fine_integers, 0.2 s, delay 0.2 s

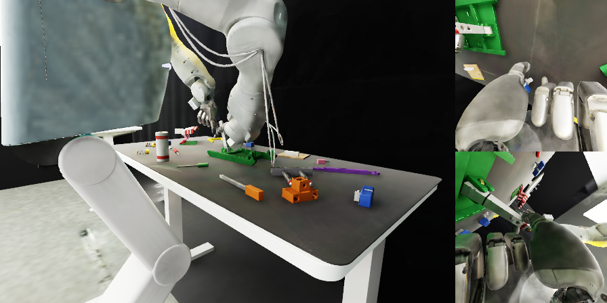R 463 60 102, -7 93 -36, -100 -8 -1, 15, tips -34 -84 198, -30 -103 198, -18 -75 101, 2 -78 93, 20 -85 82. L 527 214 68, -27 -27 -92, 60 70 -39, 44, tips -50 75 198, -50 129 199, -21 77 100, 0 79 94, 18 86 83. Camera -139 -683 200, 63 75 -19, 77 -64 0
46324,6021,10166,-15473,14200,10433,1451,-3375,-8444,19839,-3049,-10312,19786,-1754,-7543,10146,232,-7754,9347,2002,-8479,8167,52749,21413,6819,-10268,-27422,5381,4362,-4960,7467,19756,-4988,12864,19875,-2055,7749,10003,-45,7916,9392,1789,8602,8267

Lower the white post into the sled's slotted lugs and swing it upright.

46440,5298,10200,-15439,14226,10419,0,-3362,-8440,19842,-3050,-10316,19788,-1754,-7543,10146,234,-7751,9350,2002,-8480,8167,52744,21403,6830,-10273,-27425,5383,4324,-4962,7464,19757,-5000,12893,19880,-2055,7749,10003,-45,7916,9392,1788,8603,8267
